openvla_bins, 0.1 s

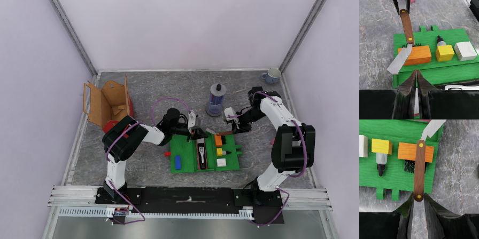R 252 54 955, -59 48 65, -14 -85 50, 15. L 125 78 972, 99 14 5, -10 86 -51, 0. Camera 970, -4 -50 -87

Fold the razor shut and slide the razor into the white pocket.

128 128 128 128 128 128 0 128 128 128 128 128 128 0
